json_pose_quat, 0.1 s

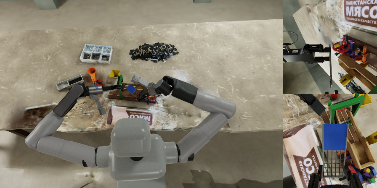R 391 -29 188, 28 47 -84, 86 -52 -1, 49. L 423 82 248, 31 -87 -39, 27 47 -84, 13. Camera -122 -22 1145, 48 -1 -88, -5 -100 -1
{"right": {"position": [0.391, -0.029, 0.188], "rotation": [0.144, -0.835, -0.471, -0.247], "gripper": 0.049}, "left": {"position": [0.423, 0.082, 0.248], "rotation": [0.206, 0.037, 0.833, -0.511], "gripper": 0.013}}

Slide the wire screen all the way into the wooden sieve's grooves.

{"right": {"gripper": 0.006}, "left": {"position": [0.428, 0.061, 0.237], "rotation": [0.206, 0.037, 0.835, -0.508], "gripper": 0.012}}
